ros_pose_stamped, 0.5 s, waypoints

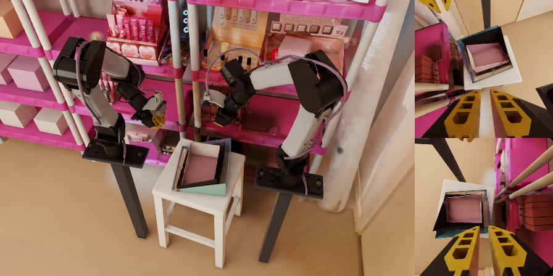R 170 -29 249, 3 49 -87, 100 2 5, 14. L 134 169 223, -11 -67 -74, -96 27 -9, 14. Camera -631 -157 1085, 64 13 -76, 20 -98 0
right_pose: {position: {x: 0.1697, y: -0.0288, z: 0.2492}, orientation: {x: -0.672, y: -0.695, z: -0.194, w: 0.166}}
right_gripper: {position: 0.0144}
left_pose: {position: {x: 0.1342, y: 0.1694, z: 0.2232}, orientation: {x: 0.550, y: -0.752, z: 0.253, w: 0.261}}
left_gripper: {position: 0.0145}

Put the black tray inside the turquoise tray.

right_pose: {position: {x: 0.1696, y: -0.0287, z: 0.2528}, orientation: {x: -0.672, y: -0.694, z: -0.198, w: 0.166}}
right_gripper: {position: 0.0152}
left_pose: {position: {x: 0.1344, y: 0.1688, z: 0.2236}, orientation: {x: 0.550, y: -0.752, z: 0.253, w: 0.263}}
left_gripper: {position: 0.0152}
